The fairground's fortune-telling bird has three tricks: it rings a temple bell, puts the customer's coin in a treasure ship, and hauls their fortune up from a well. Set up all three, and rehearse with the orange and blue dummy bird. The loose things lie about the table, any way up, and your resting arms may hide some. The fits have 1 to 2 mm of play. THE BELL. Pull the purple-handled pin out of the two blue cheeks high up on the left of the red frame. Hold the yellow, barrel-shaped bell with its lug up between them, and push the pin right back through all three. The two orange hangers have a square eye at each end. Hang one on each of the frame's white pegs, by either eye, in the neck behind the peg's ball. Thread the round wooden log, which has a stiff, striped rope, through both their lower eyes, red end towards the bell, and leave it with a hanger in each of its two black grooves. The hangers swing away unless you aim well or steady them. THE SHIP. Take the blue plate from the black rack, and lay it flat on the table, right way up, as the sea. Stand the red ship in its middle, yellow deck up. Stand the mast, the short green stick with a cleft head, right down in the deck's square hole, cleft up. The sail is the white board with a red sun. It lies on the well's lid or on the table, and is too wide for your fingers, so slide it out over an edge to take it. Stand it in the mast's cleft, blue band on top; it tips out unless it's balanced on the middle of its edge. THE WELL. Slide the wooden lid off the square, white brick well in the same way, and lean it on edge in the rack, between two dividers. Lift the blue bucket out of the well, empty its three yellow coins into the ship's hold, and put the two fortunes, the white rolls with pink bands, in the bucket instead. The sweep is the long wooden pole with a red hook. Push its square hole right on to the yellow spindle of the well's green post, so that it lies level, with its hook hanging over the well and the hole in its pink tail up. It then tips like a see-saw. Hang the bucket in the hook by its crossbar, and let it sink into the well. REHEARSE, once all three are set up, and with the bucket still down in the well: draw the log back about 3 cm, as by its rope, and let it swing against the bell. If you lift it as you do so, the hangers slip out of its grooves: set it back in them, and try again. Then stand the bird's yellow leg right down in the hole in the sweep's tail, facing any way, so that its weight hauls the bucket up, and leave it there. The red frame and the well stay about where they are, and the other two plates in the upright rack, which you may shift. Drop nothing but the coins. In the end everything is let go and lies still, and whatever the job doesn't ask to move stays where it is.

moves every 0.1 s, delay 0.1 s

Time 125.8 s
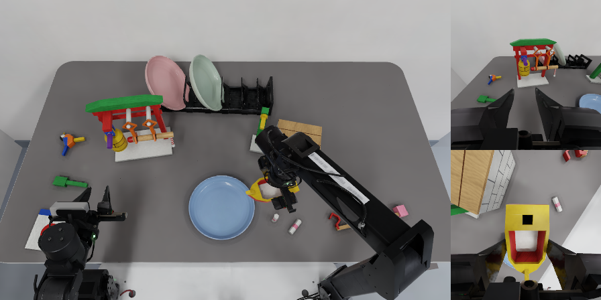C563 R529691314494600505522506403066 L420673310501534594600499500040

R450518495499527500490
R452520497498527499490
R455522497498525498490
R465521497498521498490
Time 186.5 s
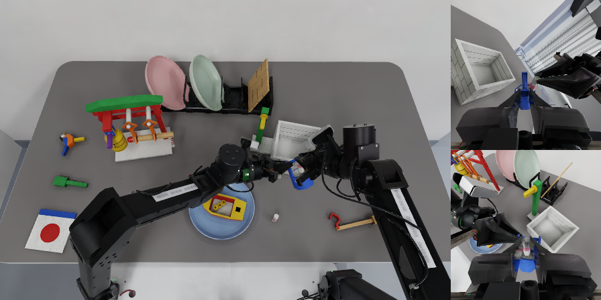C563 R547670327454576546579510561014 L543678329595521524531423444014

R499495502
R499497502
R499498501
hold
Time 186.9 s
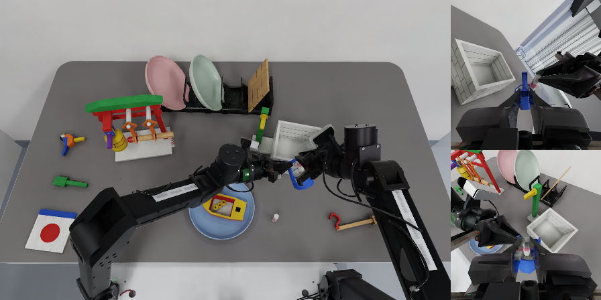C563 R547668328453575547578510561014 L543678329595521524531423444014

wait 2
R500501500499501500490
R500504499498502500490
R502506498497502500490
R503508497497502499490
R504510497497502498490
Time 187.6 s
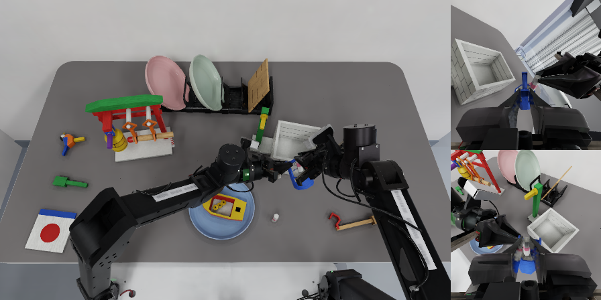C563 R547669327453575547578511561014 L543678329595521524531423444014

R504509497497502498490
R504509497496502498490
R504510496495502498490
R504511495495502497490
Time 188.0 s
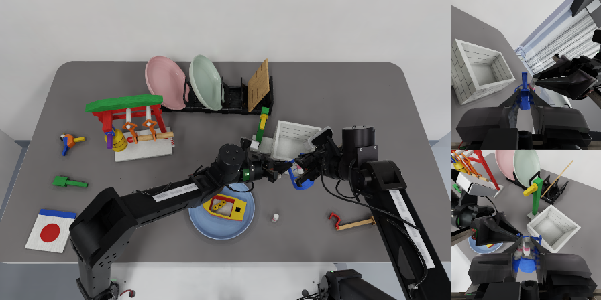C563 R547671327455577545579511560014 L543678329595521524531423444014

R504510495495501497490
R504511495494501497490
R504510495494501496490
R504506496497501497490
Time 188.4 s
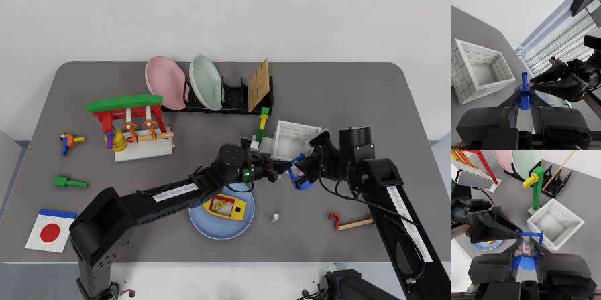C563 R548674325457580541580513559014 L543678329595521524531423444014

R503503497
R502503498
R502503499
R502503499
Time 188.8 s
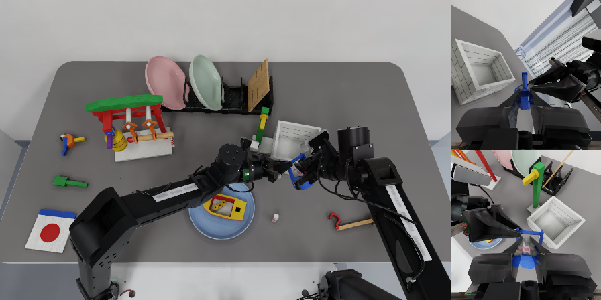C563 R548675325458581540580512559013 L543678329595521524531423444014

R502502499
R501502499
hold
hold
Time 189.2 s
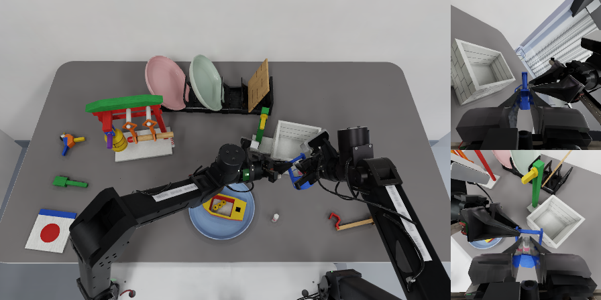C563 R549675325459582540580512559013 L543678329595521524531423444014

R500500500499500500514
R500500500499500500508
R500499500500500500505
hold
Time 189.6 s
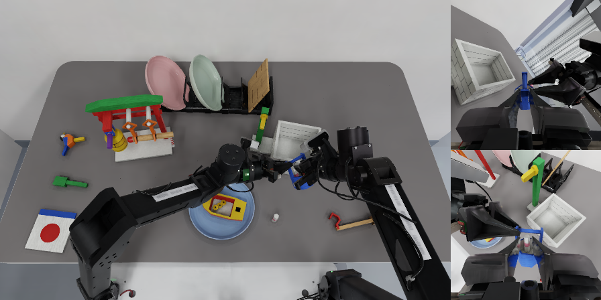C563 R549676325459582539580513558022 L543678329595521524531423444014

hold
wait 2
R502496499
R504493497
R506488492
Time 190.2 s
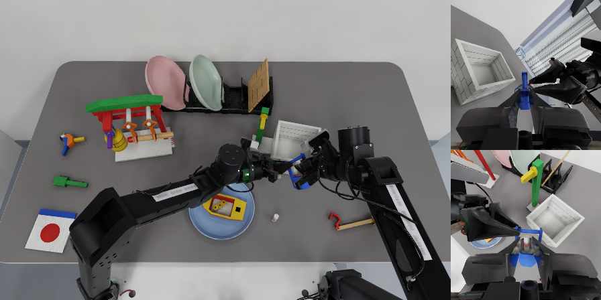C563 R549675325459582539581512558022 L543678329595521524531423444014

R507484489
R506484489
R505486490
R502493493
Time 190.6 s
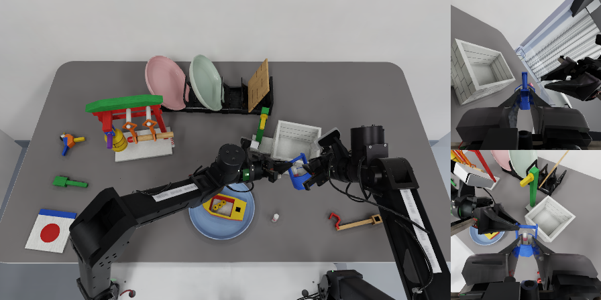C563 R553669322460582541581511558022 L543678329595521524531423444014

R499498495
R498500497
R498500498
R498500499
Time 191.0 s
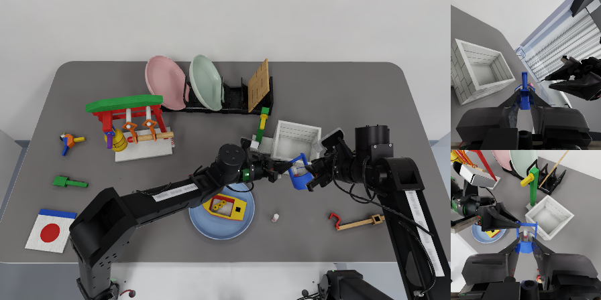C563 R553667321460582540581511558022 L543678329595521524531423444014

R498500499
hold
hold
hold
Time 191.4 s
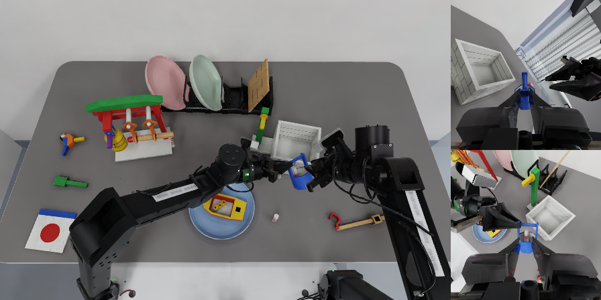C563 R553667321459582540580512558022 L543678329595521524531423444014

hold
R500503495497504503520
R500505490495507505520
R500508483491513509510
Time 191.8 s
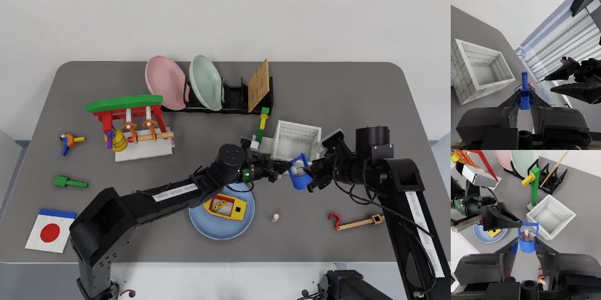C563 R553668320458582539581514556036 L543678329595521524531423444014

R500511479488517513500
R499514476485521515500
R497514476483523517500
R497514479482523517500
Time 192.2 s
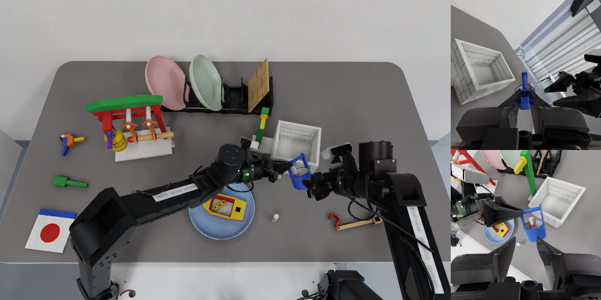C563 R553672312454581536587535534041 L543678329595521524531423444014

R497515481482523517500
R496515484482523517500
R496514487481523517500
R496513491481522517500
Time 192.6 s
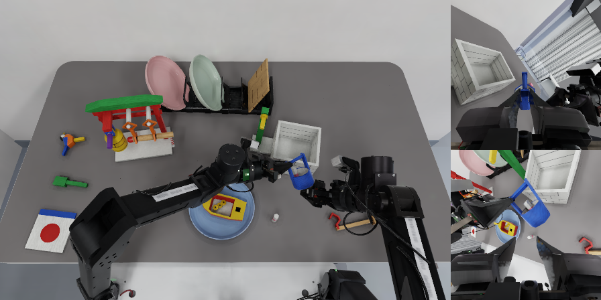C563 R552678305446578531582557498041 L543678329595521524531423444014

R496513493481521516500
R496513495481521517500
R497512497481521517500
R497512497482521517500
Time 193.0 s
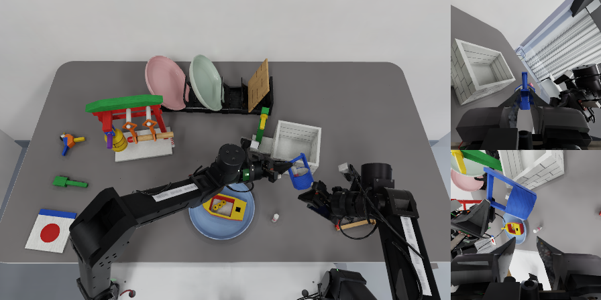C563 R551683302438573527563568462041 L543678329595521524531423444014

R497511496482521517500
R497511495481521517500
R497511494481521517500
R497512494480521517500
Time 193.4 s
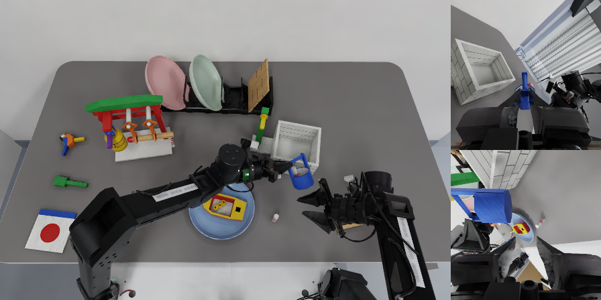C563 R550688301430565528534565432041 L543678329595521524531423444014

R497513494480520516500
R497514494479519516500
R497515494478518516500
R497517496476516516500
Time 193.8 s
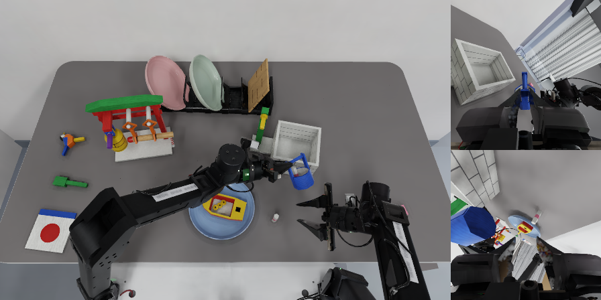C563 R549693298424558530502548412041 L543678329595521524531423444014

R497518497475515516500
R497517498476513514500
R497516498477512513500
R497513498482509510500
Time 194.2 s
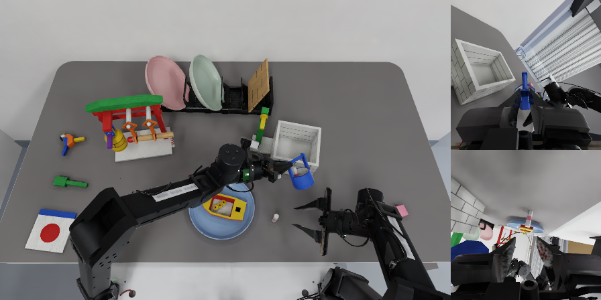C563 R549700298419551527479517404041 L543678329595521524531423444014

R498510498485507508500
R499505499491504504500
R499503498495501502500
R499501497
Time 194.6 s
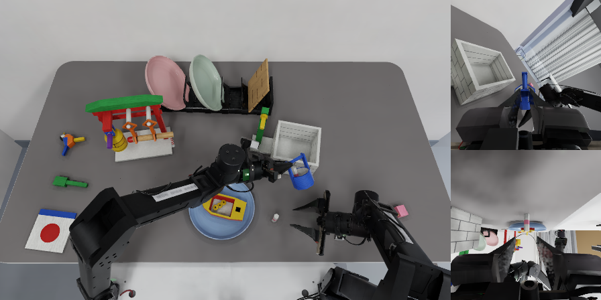C563 R548704298417549526471501404041 L543678329595521524531423444014

R499501497
R499500497
R499500498
R499501498
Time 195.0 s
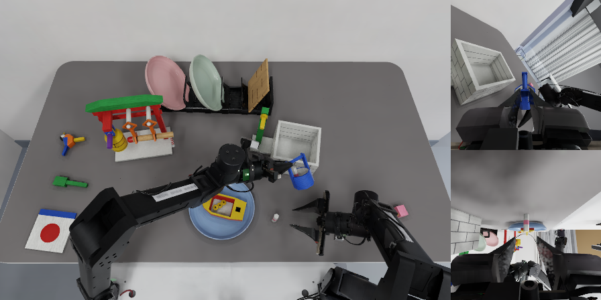C563 R548704298416548525471500404041 L543678329595521524531423444014

hold
hold
R495503500
R490506502
R486509506
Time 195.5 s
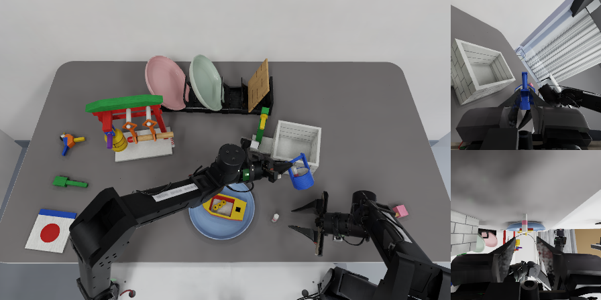C563 R547704297416549524472498404041 L543678329595521524531423444014

R486509509
R488507509
R491506508
R493505507
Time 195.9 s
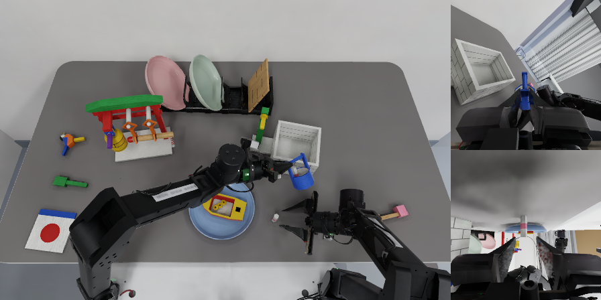C563 R541707298416548523472498404041 L543678329595521524531423444014

R494505506501500499500
R495505505
R496504504
R496504505
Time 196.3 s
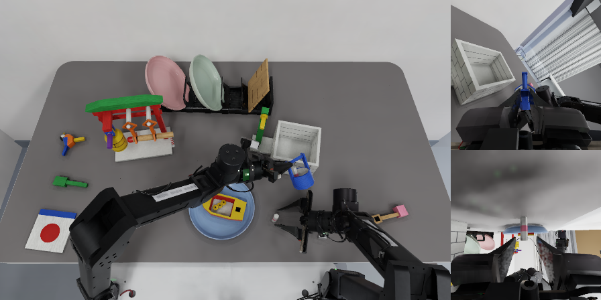C563 R538709299415548523473498404041 L543678329595521524531423444014

R496505505
R497504505
R499502504
R500501503
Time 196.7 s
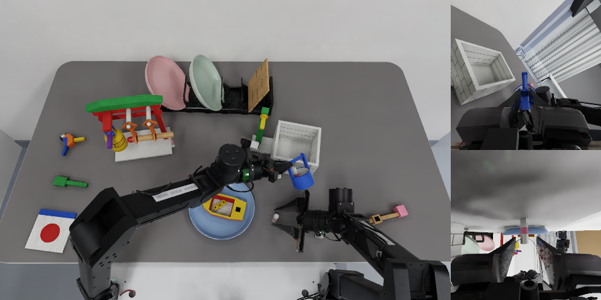C563 R536710300415548523473498404041 L543678329595521524531423444014

R501501502502501499460
R501501502502501499460
R501501503501501499474
R501501503501500499486
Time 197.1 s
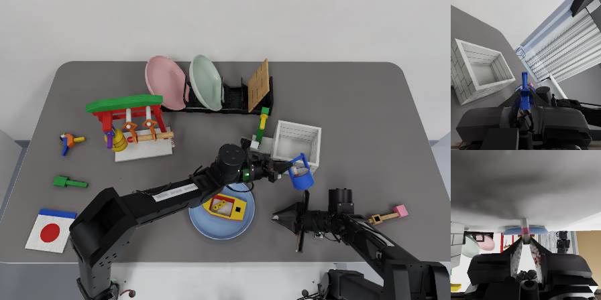C563 R536710300415548523472498404015 L543678329595521524531423444014

R501501502501500499486
R501501501501500499486
hold
hold
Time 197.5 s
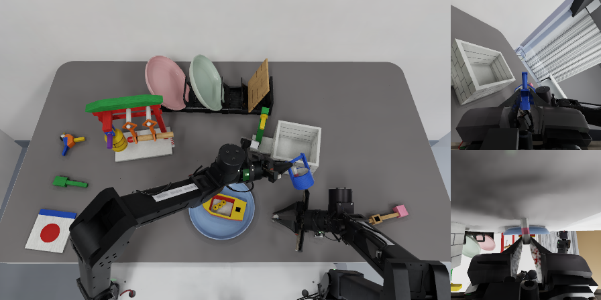C563 R536710300415548524472498404015 L543678329595521524531423444014

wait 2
R500495498502500499490
R500489496503500500490
R496478488505499502490
R494471480508498504490
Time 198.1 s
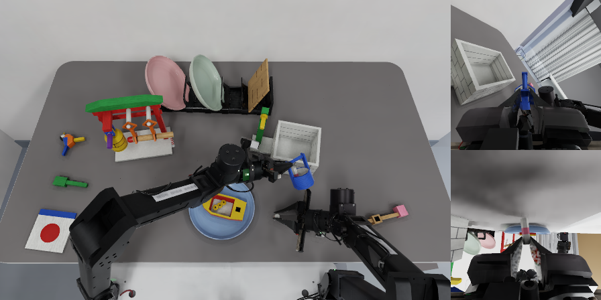C563 R537707300417549527472504404015 L543678329595521524531423444014

R494464480507498504490
R494461481504498504490
R498461495497500502490
R501463507491501501490
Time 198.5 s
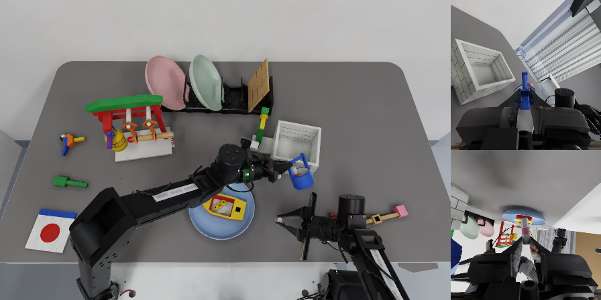C563 R536694295416545531472514405015 L543678329595521524531423444014

R504463516488503498490
R505462519486505496490
R507457519485508494490
R509454518485510492490
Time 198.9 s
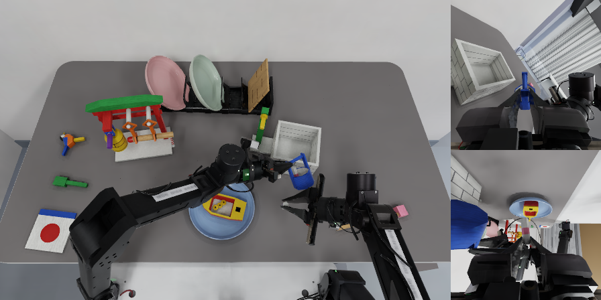C563 R538679303421553530468505405014 L543678329595521524531423444014

R511457522483512490490
R512462526480514489490
R511475532478514490490
R510485534478513491490
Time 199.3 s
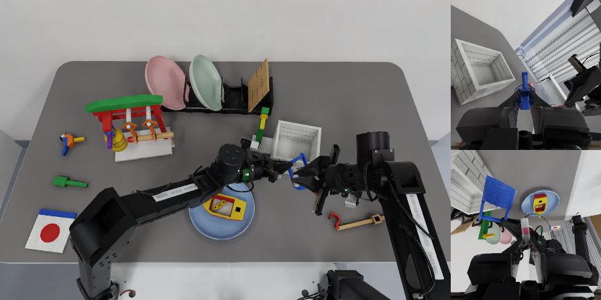C563 R542662315435570530453494412014 L543678329595521524531423444014

R508504533480511492490
R507516529482509494490
R505521519487506497490
R504522510491503499490
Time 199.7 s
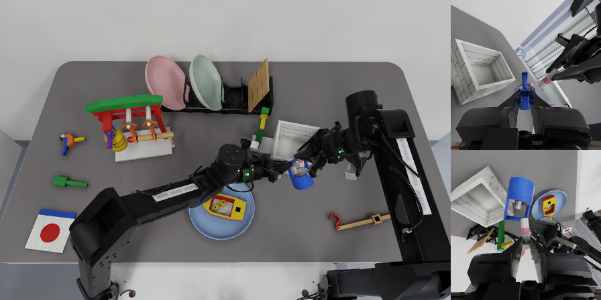C563 R546664329447582521441482421014 L543678329595521524531423444014

R503515501495502500490
R502511497497501501490
R499504497
R498500498
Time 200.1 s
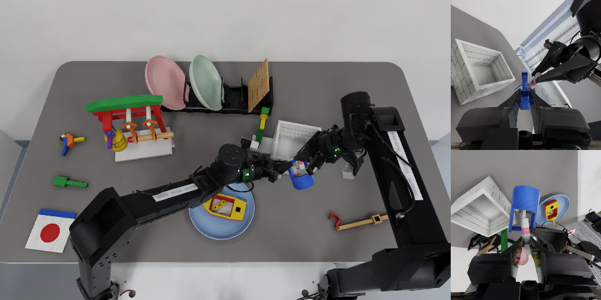C563 R548670330449585517439479423014 L543678329595521524531423444014

R498499498
R497499498
R497499498
R497499498
R497499498
R498499499
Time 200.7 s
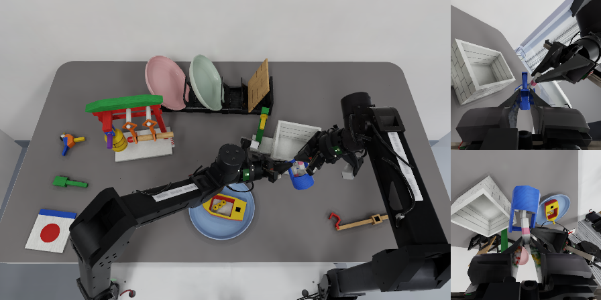C563 R547670330449584517439479423014 L543678329595521524531423444014

hold
hold
hold
hold
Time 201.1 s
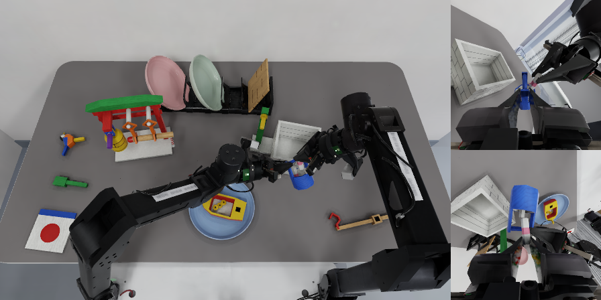C563 R547670329448584517440478423014 L543678329595521524531423444014

hold
R500502499499503501490
R501504498498506502490
R502505498498506502490
R502506499498505502490
R502507499498504502490
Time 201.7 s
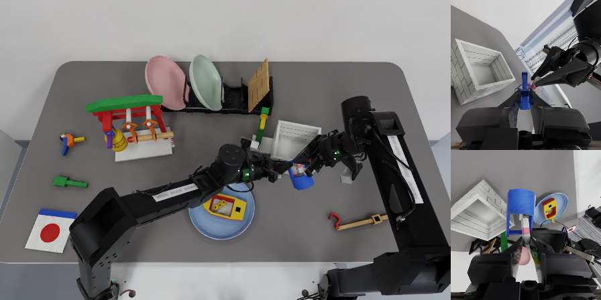C563 R547672328447583517436474428014 L543678329595521524531423444014

R502506499499504501490
R503505498499503500490
R503506498498501499490
R503507498497501498490
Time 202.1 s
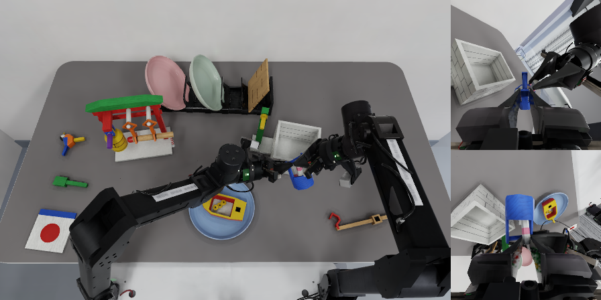C563 R548674327447583516434471431014 L543678329595521524531423444014

R504509497497500497490
R504508496497500497490
R503508496497500497490
R503508496496500497490
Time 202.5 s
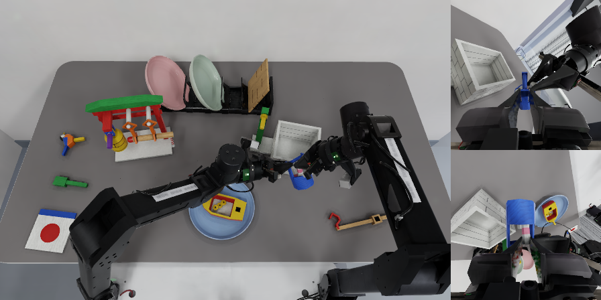C563 R548676326448585514433470432014 L543678329595521524531423444014

R503507497496500497490
R503505498497500498490
R502502499
R502501499
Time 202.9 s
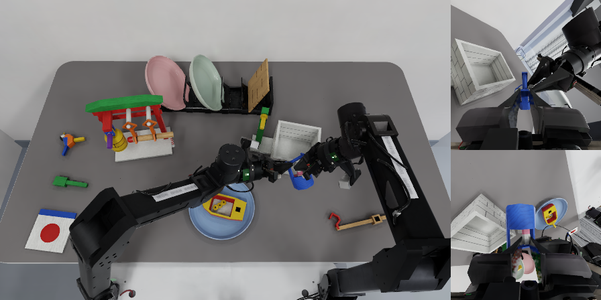C563 R549678326450586511433469433014 L543678329595521524531423444014

R502501499
R502501499
hold
R501500500500500499514
R501500500501500499508
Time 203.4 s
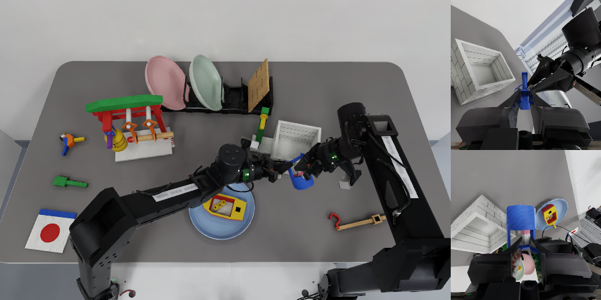C563 R549678326451586510432469433015 L543678329595521524531423444014

R501500500501500500505
hold
hold
hold
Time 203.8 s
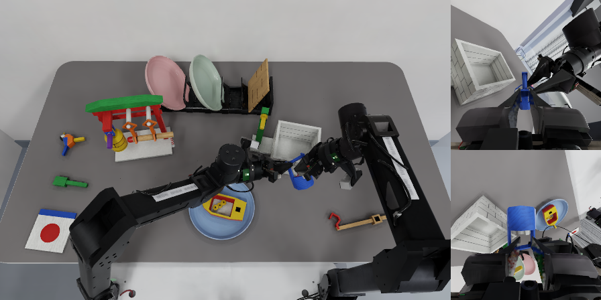C563 R549678325451587511432470433022 L543678329595521524531423444014

hold
R501496500
R503492499
R507486498
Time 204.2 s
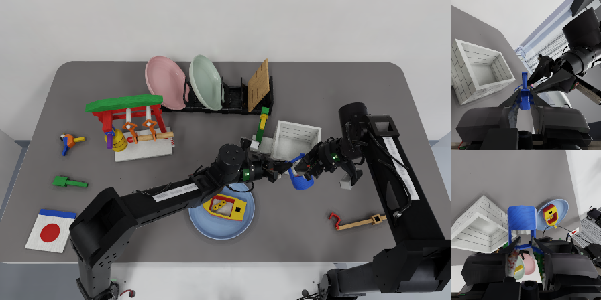C563 R550677326451586511432470433022 L543678329595521524531423444014

R510482496
R509482496
R508484495
R504491496
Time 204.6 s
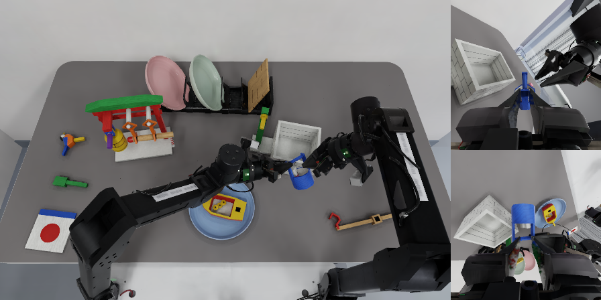C563 R554671325451586512432471433022 L543678329595521524531423444014

R501497497
R499499498
hold
hold
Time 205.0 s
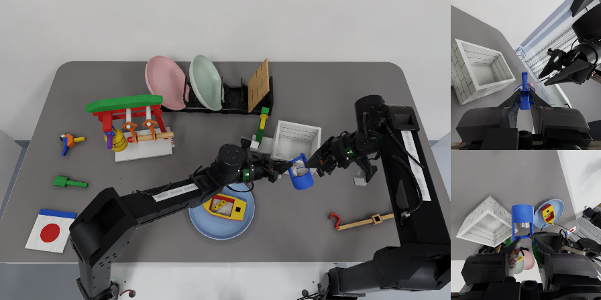C563 R554669325451586511432470433022 L543678329595521524531423444014

hold
hold
R507505495502497496529 L491501498502498502490
R514511490504494493529 L481501496503497503490
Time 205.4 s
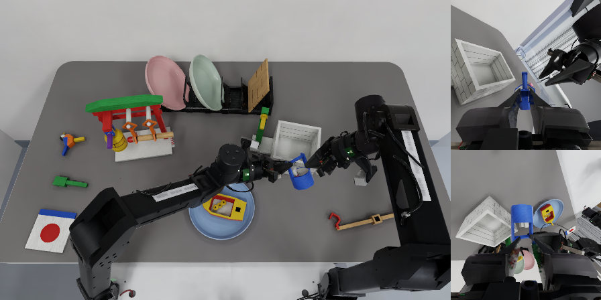C563 R554669324451586511432470433029 L542679328595522524532424444014

R527520485506489487516 L466500494506494505490
R536526482508485483500 L456500493508491507490
R544532479507481479500 L447501495511489508490
R549534478506479477500 L442502495512488510490
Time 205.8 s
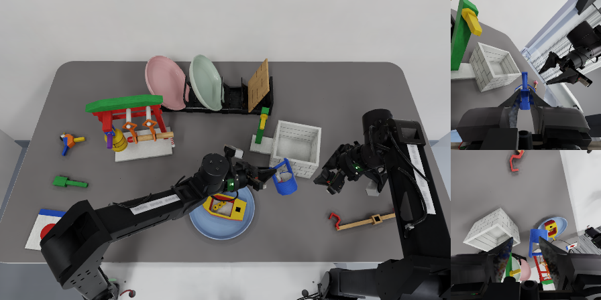C563 R564677318463592511439484422051 L529679324591526532541430442014

R552534477504478477500 L439500496513488511490
R553532478502477477500 L439497495513488511490
R552529479500474477500 L439497495513488512490
R551526479500473478500 L439497494512488513490
